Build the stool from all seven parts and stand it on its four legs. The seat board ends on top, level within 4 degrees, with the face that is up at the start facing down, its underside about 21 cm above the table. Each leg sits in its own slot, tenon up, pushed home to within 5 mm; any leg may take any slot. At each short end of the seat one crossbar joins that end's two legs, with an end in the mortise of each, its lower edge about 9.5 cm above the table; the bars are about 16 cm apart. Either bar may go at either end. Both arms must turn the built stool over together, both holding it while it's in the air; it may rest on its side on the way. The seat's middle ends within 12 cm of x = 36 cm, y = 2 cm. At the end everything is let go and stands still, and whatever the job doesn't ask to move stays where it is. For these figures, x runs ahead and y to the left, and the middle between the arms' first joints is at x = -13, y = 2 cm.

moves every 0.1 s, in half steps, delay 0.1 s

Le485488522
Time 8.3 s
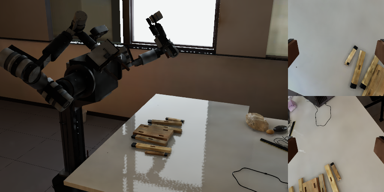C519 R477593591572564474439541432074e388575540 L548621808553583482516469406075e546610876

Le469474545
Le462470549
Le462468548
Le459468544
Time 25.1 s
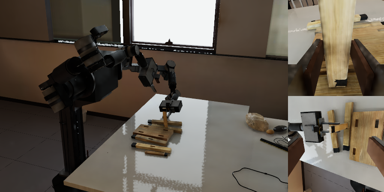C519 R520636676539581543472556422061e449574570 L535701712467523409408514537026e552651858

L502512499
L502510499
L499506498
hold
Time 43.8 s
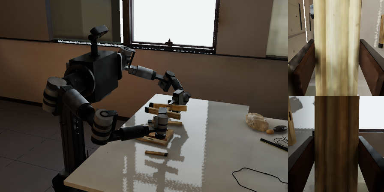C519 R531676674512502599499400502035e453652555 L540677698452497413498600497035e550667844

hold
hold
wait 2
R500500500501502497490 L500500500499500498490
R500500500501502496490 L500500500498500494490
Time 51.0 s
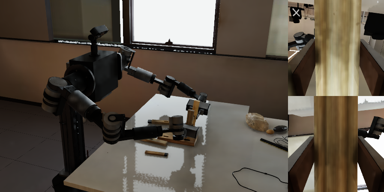C519 R568689660531521593406490534035e463659570 L577689686464514408593511465035e548671819

R498512501502500499490 L498514501498498501490
R498516501504500499490 L498514501
R498516501 L498514501498500501490
R498514501 L498516501
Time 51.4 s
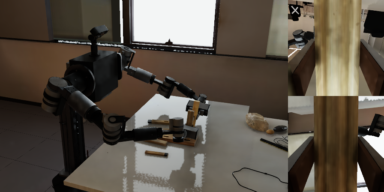C519 R568690660532519593406490534035e463660571 L577690686464511407593511466035e548672819

R498512501 L498514501
R498510501 L497512499
R498508501 L497508499
R500506500 L500506500
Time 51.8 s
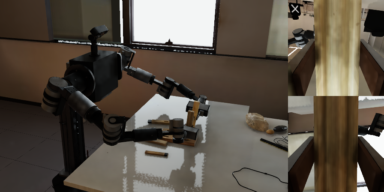C519 R568691661532519593406490534035e463661571 L577690686465511407593511466035e547673819

R500502500 L500502500
R499498498 L500500500
hold
hold
hold
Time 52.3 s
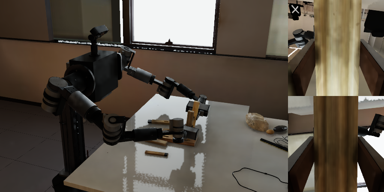C519 R568691661531519593406490534035e463661571 L577690686464511407593511466035e547673819

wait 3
R500502500500500500522 L500502500502500499522
R500502500500500500522 L500502500502500499522
R500500500500500500515 L500502500500500500515
hold
hold
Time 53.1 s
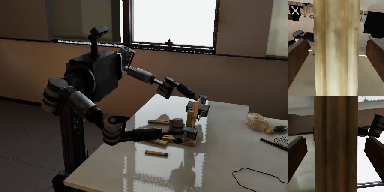C519 R568691660531520593406490534056e463661570 L577691686465513407593511466056e548672820

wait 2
R499500498 L501500502
R495498487 L505498513
R492496477 L508496523
R489492468 L512496534
R486490460 L517494541
R487490458 L517486541
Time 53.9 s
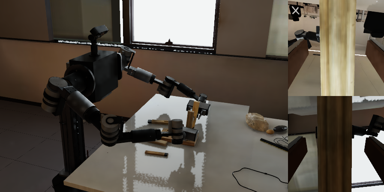C519 R565690654531520593406490534056e460660567 L579691693464512407593511466056e548671824

R488490460 L516480539
R490488472495500498500 L509456526502500493500
R492486484490498495500 L503434514504500486500
R488484489480492490500 L487410505504504469500
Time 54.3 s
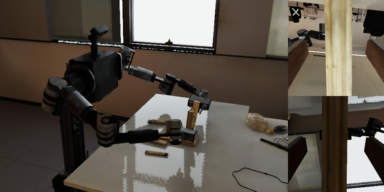C519 R562687648530524592406495532056e458655561 L581679698465517408594503465056e552662833

R482484492471488485500 L472392499505506454500
R470482487462480477500 L456386496506510440500
R460482484452472473500 L441384495508514427500
R453482481446464473500e509402490 L428382494510522422500
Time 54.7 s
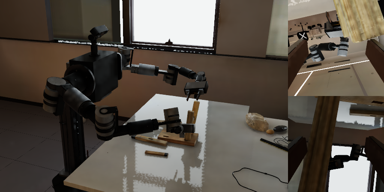C519 R556684646522544587403516517056e459643559 L572658697470535411585468458056e556643838

R445482477443456471500e510398499 L421382494512526421500
R445480477443450471500 L419390493515530423500
R443482478446446475500 L416398492516534424500
R444492480450444479492 L418424491517540428500
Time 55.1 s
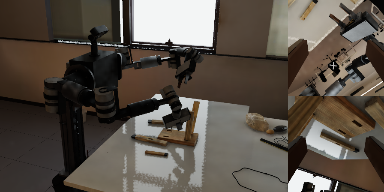C519 R542681640503578562413533463054e462623561 L552634696480563425535433434056e555609833

R446500479452440483492 L418450491520544431500
R444520480455436488500 L420472490519542440500
R446538481459436493500 L425488491516540450500
R451552481463438498500e529474551 L436496493514532463500
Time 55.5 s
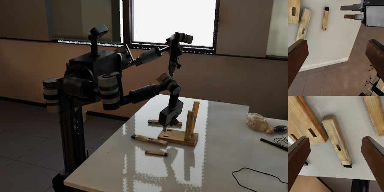C519 R531686635488593534441521422049e466615568 L537629694488578439488438423056e550591824

R459558485469444503500e529484551 L449498493510522475500
R467562486474456505500 L464500496507512485500
R476564494481464507500 L480500497504506494500
R486556496489478504500 L491500499e500504494
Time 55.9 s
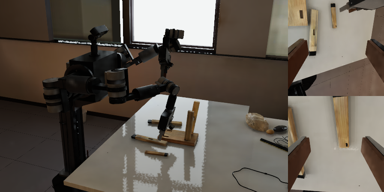C519 R524699632478597509473502404049e472614577 L529629693492583445472445421056e547584818

R494546500494488502500
R497530499498494501500
R498514501
R499506498
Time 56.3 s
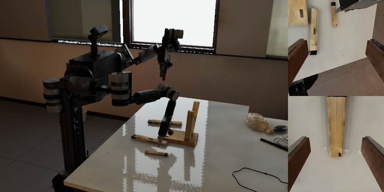C519 R523706632477597505477500403049e474618580 L528629693492583445472445422056e547584817

R500502500e502492506
Re502492506
hold
hold
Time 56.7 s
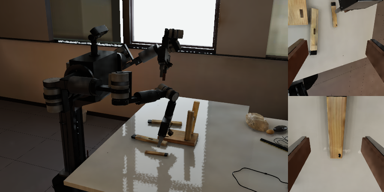C519 R523706632477597505477500403049e474615581 L528629693492583445472445422056e547584817

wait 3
Re502472512
Re502444525
Re503436531
Re503436537
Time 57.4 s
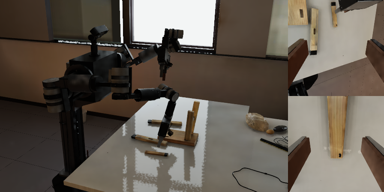C519 R522707633476597506478500403049e474609583 L528629693492583445472445422056e547584817

R503498497e502430546
R505498496e500424553
R506496494e501424561
R508494493e498426566
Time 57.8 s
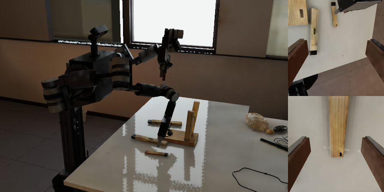C519 R522707633475597506478500402049e474599590 L528629693492583445472445422056e547584817

R507494491e498430573
R510496492e499434581
R512494492e498446573
R511492494
